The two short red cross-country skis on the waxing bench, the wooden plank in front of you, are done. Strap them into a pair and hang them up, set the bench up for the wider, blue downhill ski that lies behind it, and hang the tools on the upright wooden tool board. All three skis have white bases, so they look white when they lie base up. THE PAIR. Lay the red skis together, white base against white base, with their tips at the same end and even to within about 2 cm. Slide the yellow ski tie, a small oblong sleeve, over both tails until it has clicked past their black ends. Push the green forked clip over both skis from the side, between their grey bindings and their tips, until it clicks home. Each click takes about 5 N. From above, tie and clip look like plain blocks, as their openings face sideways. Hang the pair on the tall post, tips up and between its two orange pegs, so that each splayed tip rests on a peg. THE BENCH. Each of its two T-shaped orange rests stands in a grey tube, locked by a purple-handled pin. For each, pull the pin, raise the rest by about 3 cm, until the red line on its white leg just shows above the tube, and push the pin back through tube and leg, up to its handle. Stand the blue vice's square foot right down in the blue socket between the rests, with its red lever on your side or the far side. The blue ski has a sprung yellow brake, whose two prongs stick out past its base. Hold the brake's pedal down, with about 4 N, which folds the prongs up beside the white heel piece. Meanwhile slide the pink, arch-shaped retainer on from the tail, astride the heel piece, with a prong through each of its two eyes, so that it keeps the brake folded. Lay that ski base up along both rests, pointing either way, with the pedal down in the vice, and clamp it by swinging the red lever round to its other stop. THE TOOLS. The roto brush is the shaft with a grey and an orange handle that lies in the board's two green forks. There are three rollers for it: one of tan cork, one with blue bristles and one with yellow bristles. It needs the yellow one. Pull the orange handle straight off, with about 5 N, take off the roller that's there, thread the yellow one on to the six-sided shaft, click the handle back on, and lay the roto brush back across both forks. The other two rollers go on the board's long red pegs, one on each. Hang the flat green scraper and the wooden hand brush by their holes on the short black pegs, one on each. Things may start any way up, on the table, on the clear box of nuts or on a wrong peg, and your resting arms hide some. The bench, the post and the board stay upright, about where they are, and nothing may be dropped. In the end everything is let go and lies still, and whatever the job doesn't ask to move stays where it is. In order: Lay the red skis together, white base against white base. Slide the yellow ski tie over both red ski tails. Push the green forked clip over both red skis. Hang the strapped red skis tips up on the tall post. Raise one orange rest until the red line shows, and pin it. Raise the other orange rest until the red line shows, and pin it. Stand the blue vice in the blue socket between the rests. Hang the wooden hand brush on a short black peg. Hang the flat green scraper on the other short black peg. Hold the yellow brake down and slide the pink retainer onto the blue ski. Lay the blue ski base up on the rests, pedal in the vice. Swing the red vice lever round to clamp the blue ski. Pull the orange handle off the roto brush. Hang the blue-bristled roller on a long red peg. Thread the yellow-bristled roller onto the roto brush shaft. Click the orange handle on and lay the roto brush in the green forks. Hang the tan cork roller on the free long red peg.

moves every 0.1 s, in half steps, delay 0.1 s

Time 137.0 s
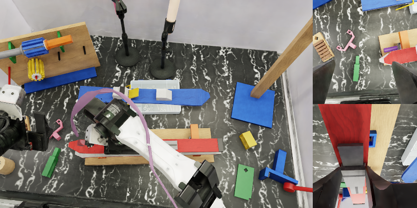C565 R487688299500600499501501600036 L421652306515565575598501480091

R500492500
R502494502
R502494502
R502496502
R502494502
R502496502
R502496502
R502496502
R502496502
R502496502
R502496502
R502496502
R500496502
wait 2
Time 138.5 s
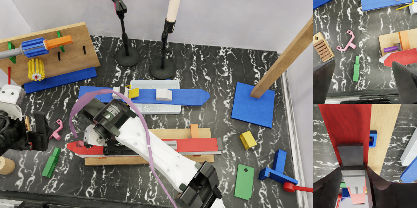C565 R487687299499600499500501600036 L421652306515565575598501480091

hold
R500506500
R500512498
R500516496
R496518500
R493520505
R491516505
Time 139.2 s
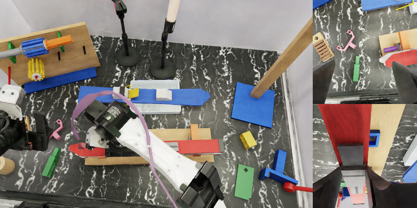C565 R488689298501600498500502600036 L421652306515565575598501480091

R491512505
R491506505
R493504505
R492504503
R494504503
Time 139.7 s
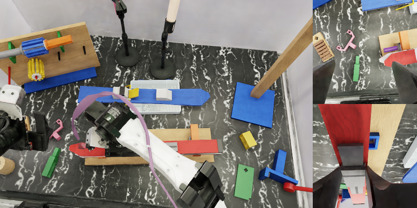C565 R487690298500600499500501600036 L421652306515565575598501480091

R496504502
R496502500
hold
hold
hold
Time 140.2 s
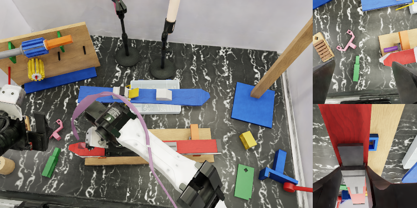C565 R487691299499600499500501600036 L421652306515565575598501480091

R498506500500502498490
R496510500
R496516498
R496522498
R498524498
R498518496
R500500500
hold
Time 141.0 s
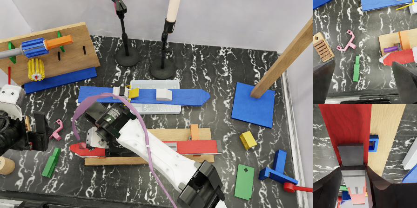C565 R487692299500600500500500600036 L421652306515565575598501480091

hold
hold
R500500500500500500535
R500500500500500500535
R500500500500500500533
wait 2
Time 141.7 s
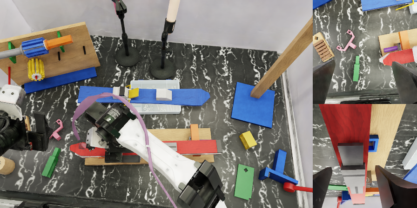C565 R487692299500600500500500600070 L421652306515565575598501480091

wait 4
R500488500
R502478500
R514464500500510500500
R528460501500520498500
R550464500500534498500
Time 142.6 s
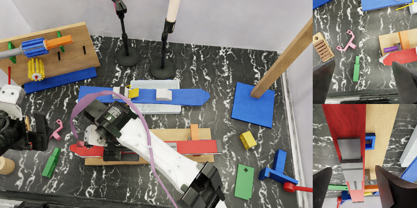C565 R487688299498600501501499600070 L421652306515565575598501480091

R565466504500546500500
R575470507502554500500
R577478507502558500500
R571496508502558498512
R566508510502558496512
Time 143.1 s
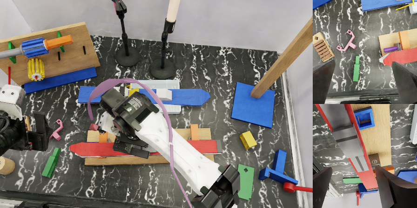C565 R498680300497600503528498596071 L421652306515565575598501480091

R562514515502558498509
R561514519506558497500
R563516519506558497500
R561516519508558497500
R561518519508558499500
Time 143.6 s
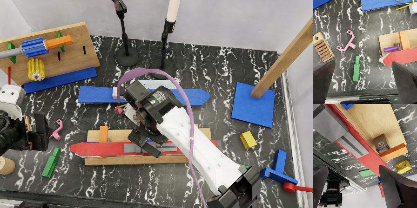C565 R511680301500600504559497581082 L421652306515565575598501480091

R563522519508558499500
R563522521510558497500
R563522521510558497500
R561524521510558497500
R563524521510558497500
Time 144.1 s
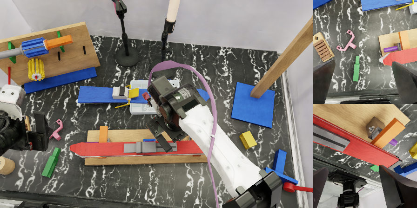C565 R523681302503600507583494555082 L421652306515565575598501480091

R565524521510558497500
R565522521510558497500
R567520520510556497500
R567520520510556497500
R567520518510556497500
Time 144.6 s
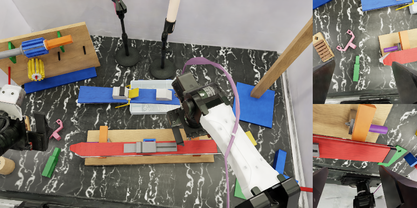C565 R535682304506599510597492523082 L421652306515565575598501480091

R567520518510556497500
R566520516510558497500
R568518516509558495500
R568518516507558495500
R570518516507556495500
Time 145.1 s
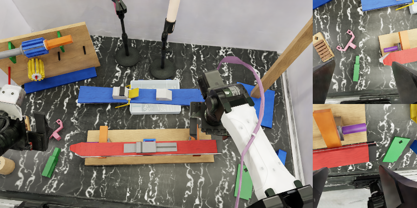C565 R547682306510599512599492488082 L421652306515565575598501480091

R570520514507556495500
R570522512507556495500
R570520512507558495500
R570522512507558495500
R572524512507558495500
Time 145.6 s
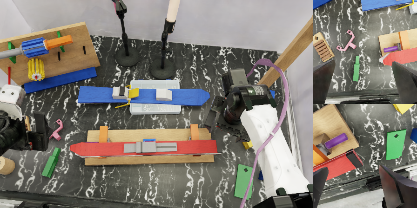C565 R559683308514598512589493455082 L421652306515565575598501480091

R572528510507556495500
R570530510507556495500
R570532510507556495500
R569538508507558495500
R571542508507558495500
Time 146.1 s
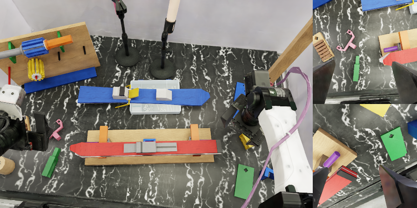C565 R571685309518598511568496427082 L421652306515565575598501480091

R569548506507558495500
R567550506509554495500
R549542506507540495500
R541544507505530495500
R533542510505520493500
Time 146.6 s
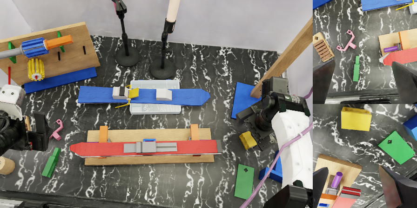C565 R582691309521597509542499409082 L421652306515565575598501480091

R531546506503518494500
R529546505501514494500
R529538503501512494500
R525538503499508494500
R520540502497506494500
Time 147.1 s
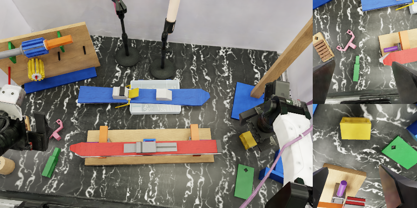C565 R584695310522597510535502406082 L421652306515565575598501480091

R520540502497504494500
R520544500495504495500
R520544500495504495500
R518540498493504495500
R518536496493502495500
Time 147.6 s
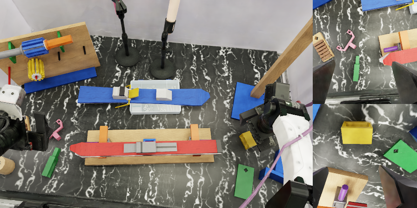C565 R585697311522597512534504406082 L421652306515565575598501480091

R516534496494502497500
R515536494492502497500
R515536494492502497500
R513532492492502497500
R507524495494502497500
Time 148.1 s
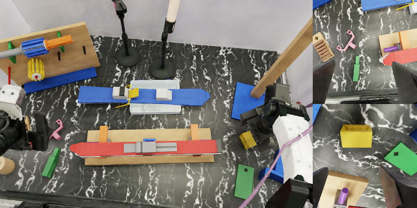C565 R586699311523597511533503406082 L421652306515565575598501480091

R504512498
hold
hold
hold
hold
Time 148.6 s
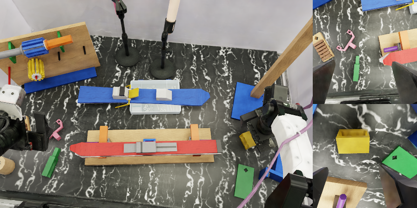C565 R588701311525597509532501405082 L421652306515565575598501480091

hold
R502508500
R504518502
R510534503
R513544505
R513536507
R511530509
R509522511
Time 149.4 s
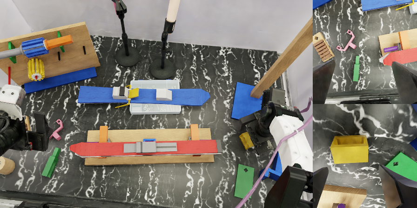C565 R589708310524597507531499405082 L421652306515565575598501480091

R509522509
R509522507
R507520507
R507518505
R507518505
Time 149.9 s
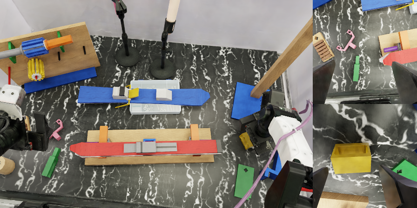C565 R590712311525597508531500405082 L421652306515565575598501480091

R506516503
R504512504
R502506502
hold
hold
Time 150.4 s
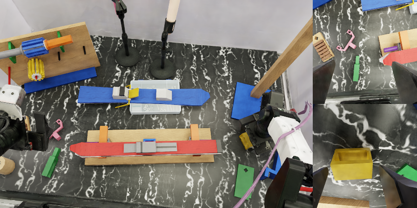C565 R591714312525596508531500405082 L421652306515565575598501480091

hold
R500502500500498502460
R500500500500498502460
R498500500500500502460
R498500500500500502460
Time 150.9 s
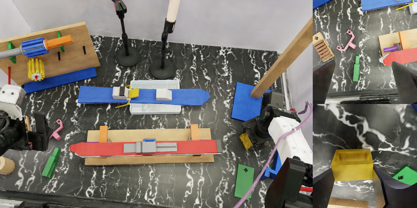C565 R591714312525596509532500405056 L421652306515565575598501480091

R496500500500500502460
R496500500500500502460
R496484500 L514506498500508500500
R496468500 L530510497500516500500
R489446493500506502490 L556522495498528500500
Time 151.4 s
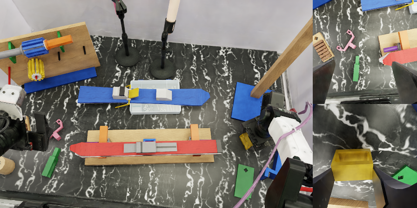C565 R591714312525597509532500405056 L422652306516565574598501479091

R483424492502510500490 L574532495498536502500
R465412480504520500490 L586538496498542502500
R452406469506532497490 L589536500500542502500
R450416470506530497490 L567528504502532502500
R443424464504534498490 L569526506502534502500
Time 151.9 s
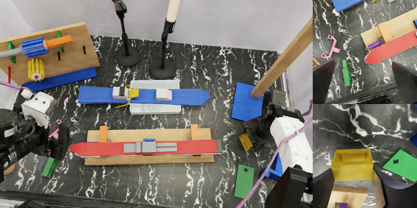C565 R587706309523597506525500403056 L437658304533567566590501455091

R445432456502540496490 L573528506504536502500
R453440459502536496490 L567526504504534500500
R451444463501532494490 L573528502502538500500
R450452468501528494490 L577528501502538500500
R457462473499524494490 L573524502504536500500
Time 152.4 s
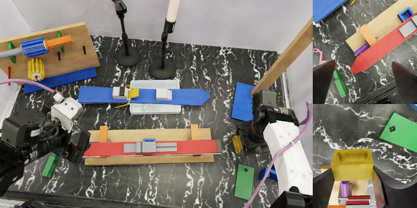C565 R577698304523597503509501400056 L449663303545569557578501438091

R461468480501518494490 L578528499502538500500
R470470485501514494490 L578528499504540500500
R481472490503510494490 L570524500504536500500
R489472491503508494490 L576528497502540500500
R497472492505506493490 L580530497502542500500
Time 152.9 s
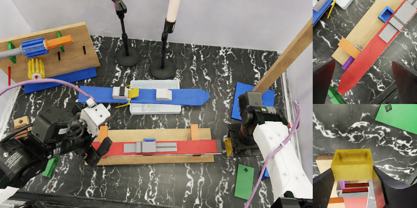C565 R569697301523597499503499400056 L463668302556570545562501421091

R501472494505504493490 L572524498502538498500
R501472494505504493490 L578524497504540498500
R501474494503502494490 L582518496504542496500
R501474494503502494490 L574512495505538493500
R502476496503502494490 L582512496505542493478
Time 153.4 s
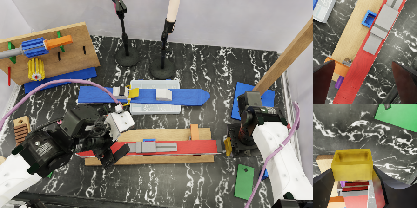C565 R569696301524597499501499400056 L476676301562573529543500410091

R502480500504502496490 L587502500507544491478
R502490502 L581494501507540491485
L587498500507542491500
L584500496505542491500
L578498497505540491500
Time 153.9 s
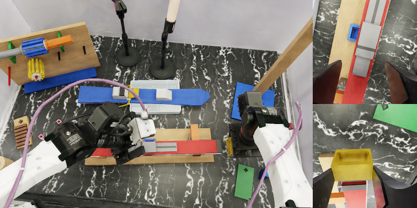C565 R569693301526597501500501400056 L489682300566574514522499402070

L570500496505534491500
L558500497505526491500
L552498498505522491500
L546496499505518489500
L540494501503516492500
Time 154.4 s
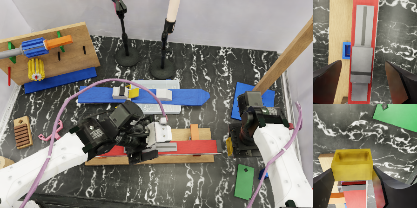C565 R569693301526597501500501400056 L499687299567574503506499400070

L530488500503512492500
L528488501503510492500
L526490501503508492500
L526494499503506492500
L528498501501506492500
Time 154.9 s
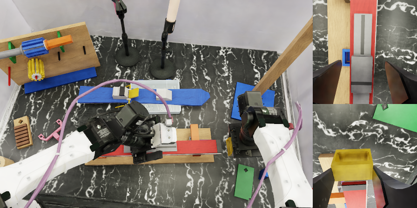C565 R569693301526597501500501400056 L503688299568574501502499400070

L526496501501504492500
L520494502501504494500
L516492500501504494500
L514488498501504494500
L512488501501502494500
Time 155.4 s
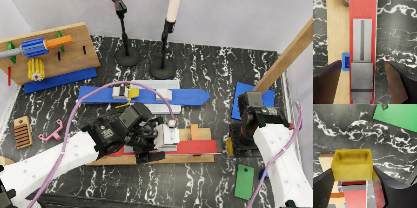C565 R569693301526597501500501400056 L505689299568573501501500400070

L512490499499502494500
L510490501
L508490499
L508492499
L506494499
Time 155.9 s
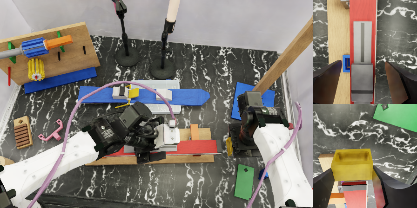C565 R569693301526597501500501400056 L505689299569572500501500400070

L504494500
hold
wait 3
L506506501
L514514502
L527524505
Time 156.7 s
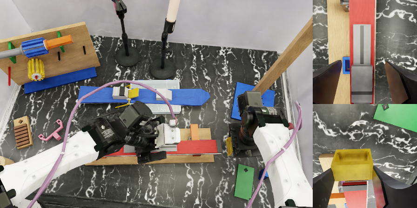C565 R569693301526597501500501400056 L507688299571571500500500400070

L535532504502500502500
L529526505
L525520507
L520514512506496499500
L518512514506494499500
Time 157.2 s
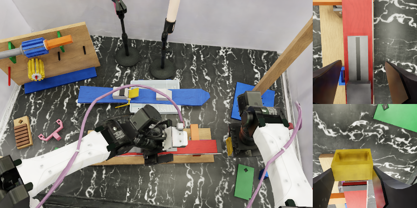C565 R569693301526597501500501400056 L512694298570571497498498400070

L518514512506494499500
L513514511506494501500
L514514513506496501500
L512514513506496501500
L512514513504496502500
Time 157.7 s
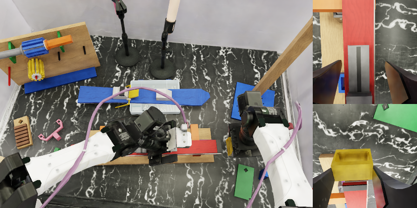C565 R569693301526597501500501400056 L515696298571571498498499400070

L505510511504496502500
L503506510504496502500
L501502510506496501500
L499502508506496501500
L499502508504496504500
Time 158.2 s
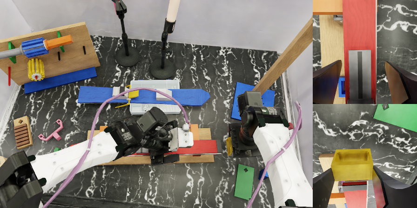C565 R569693301526597501500501400056 L517697299571570498499499400070

L497504508504496504500
L497504506
L496504504
L496504502
hold
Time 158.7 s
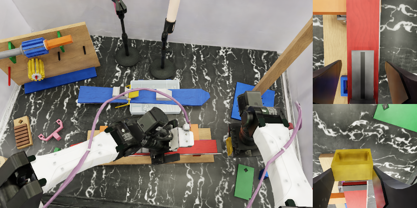C565 R569693301526597501500501400056 L517697300570571501500501400070

hold
hold
L498502498500500500460
L498502498500500500460
L498502498500500500460
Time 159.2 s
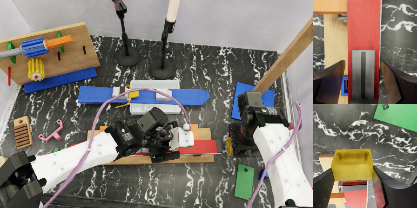C565 R569693301526597501500501400056 L517697300570571501500501400051

L498502500500500500460
L498502500500500500460
L498502500500500500460
L489516495497500506490
L481528492495500511490
L477536491494498515490
L477536489492498515490
L470544487492498517490
L466548486490498519490
L464554484488498521490
L460558483489498523490
L457562481487498526490
L453568479487496528490
L453570479485496528490
L453568479485496528490
L453568477485498528490
L453568479485498528490
L453568479485498528490
L453568479485496528490
L453568479485496528490
L453568479485496528490
L453568479485498528490
R492498499 L453568479487498528490
R484498500 L453568479487498528490
R484498498 L453568479485496528490
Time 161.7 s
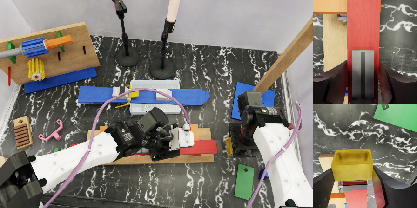C565 R569693301526597501500501400056 L517697300570571501500501400044

R480498498 L453568479485496528490
R482498498 L453568479485496528490
R481498496 L453568479485498528490
R481498496 L453568479487498528490
R481498494 L453568479487498528490
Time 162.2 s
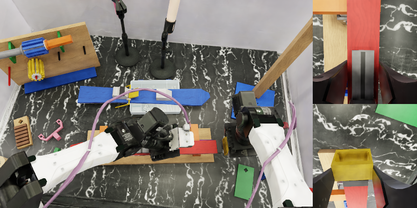C565 R566693301526597502502502400056 L517697300570571501500501400044

R485498494 L453568479485496528490
R489498493 L453568479485496528490
R495498493 L453568479485496528490
R497498494 L453568479487498528490
R497498494 L453568479487498528490
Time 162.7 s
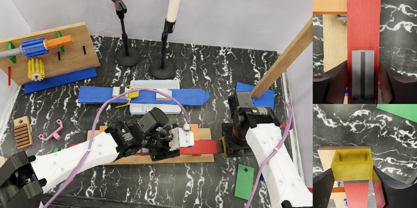C565 R564693301526597502501502400056 L517697300570571501500501400044

R497498494 L453568479487498528490
R497498494 L453568479485496528490
R498498496 L453568479485496528490
L453568479485496528490
L453568479487498528490
